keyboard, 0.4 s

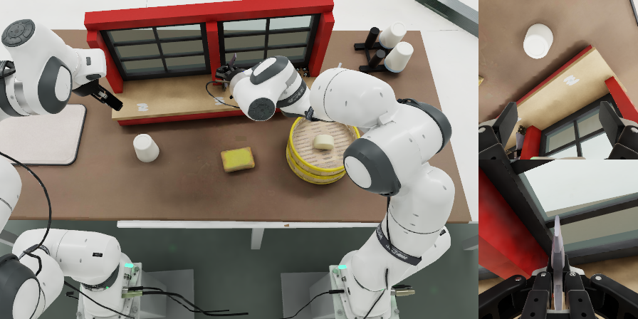R -39 979 791, -26 50 82, 94 33 9, 11. L -370 859 583, 15 97 20, -81 0 59, 88. Camera 1135, -1 91 42, 100 1 0

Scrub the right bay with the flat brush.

R> d48 f1 x10
